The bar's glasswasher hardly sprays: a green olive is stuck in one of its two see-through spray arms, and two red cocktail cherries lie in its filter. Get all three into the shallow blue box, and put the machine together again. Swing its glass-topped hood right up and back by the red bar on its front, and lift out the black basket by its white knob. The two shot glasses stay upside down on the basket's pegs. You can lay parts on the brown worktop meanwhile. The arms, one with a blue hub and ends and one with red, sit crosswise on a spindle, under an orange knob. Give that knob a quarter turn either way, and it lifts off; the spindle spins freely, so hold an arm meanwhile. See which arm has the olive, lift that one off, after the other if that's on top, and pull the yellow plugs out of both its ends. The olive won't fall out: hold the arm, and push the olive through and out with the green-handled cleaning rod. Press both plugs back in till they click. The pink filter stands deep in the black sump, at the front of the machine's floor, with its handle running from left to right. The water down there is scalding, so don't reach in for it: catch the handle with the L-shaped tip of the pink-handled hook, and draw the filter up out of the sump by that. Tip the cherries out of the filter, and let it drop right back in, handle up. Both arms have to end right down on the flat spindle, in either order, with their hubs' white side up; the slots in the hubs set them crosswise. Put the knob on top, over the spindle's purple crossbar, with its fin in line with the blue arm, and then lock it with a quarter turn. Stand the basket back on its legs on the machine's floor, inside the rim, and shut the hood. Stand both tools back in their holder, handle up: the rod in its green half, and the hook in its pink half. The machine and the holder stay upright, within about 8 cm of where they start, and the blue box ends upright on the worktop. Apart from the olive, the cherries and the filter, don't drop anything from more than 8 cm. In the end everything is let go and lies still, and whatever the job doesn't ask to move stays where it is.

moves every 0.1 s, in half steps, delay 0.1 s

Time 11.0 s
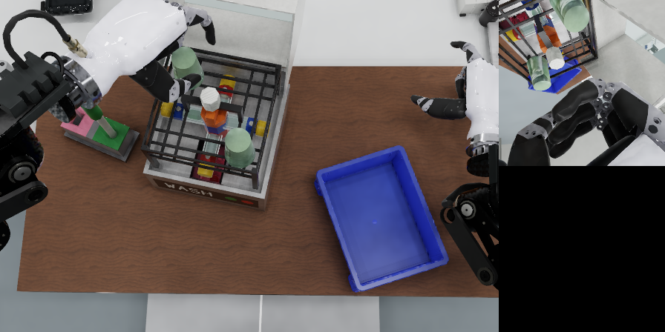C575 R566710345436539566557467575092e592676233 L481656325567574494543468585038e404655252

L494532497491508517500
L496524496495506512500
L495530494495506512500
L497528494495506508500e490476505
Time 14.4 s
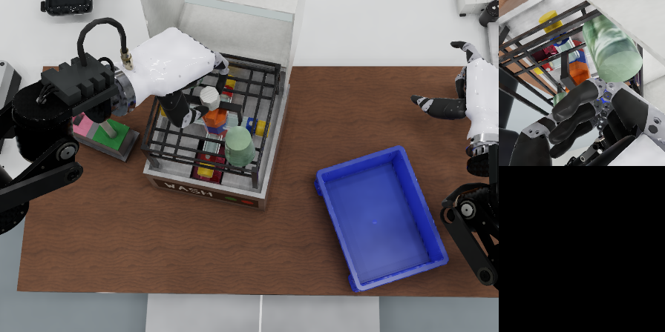C575 R566710345436539566557467575092e592676233 L481679322549584476558489581023e401645256

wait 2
L498476498
L500452498
L499438492
L498442482
L493454470
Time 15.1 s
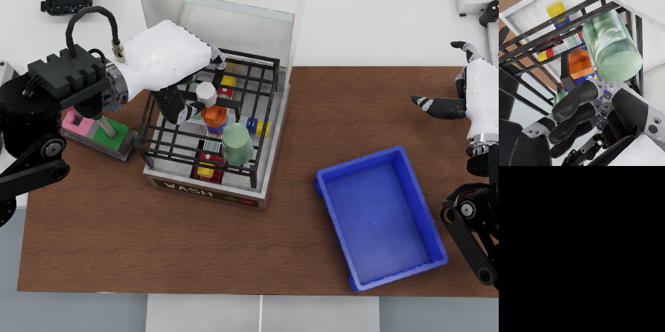C575 R566710345436539566557467575092e592676233 L480671320549584476557490581023e400642256

L491460461
L483472449e461470471
L477480444e455464464
L463480445
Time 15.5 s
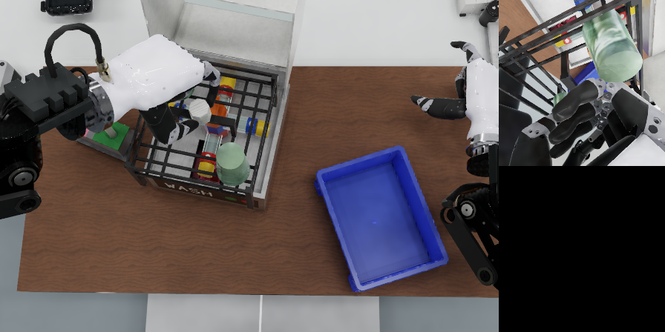C575 R566710345436539566557467575092e592676233 L478664311549584475558490581023e395638252

L461488443
L471500462
L465502467500496502490
L454500458
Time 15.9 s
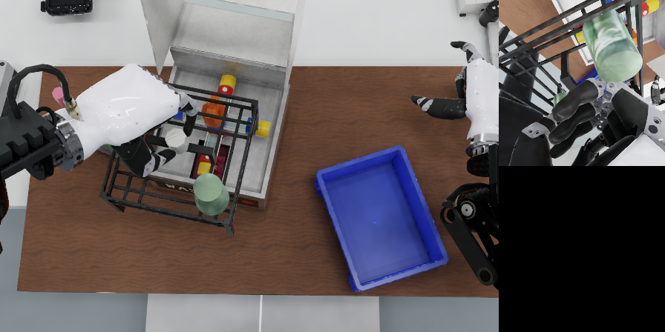C575 R566710345436539566557467575092e592676233 L472662301549584477558489581023e387634243

L461504467
L454510474498494500490
L445506469
L450512476498494502490
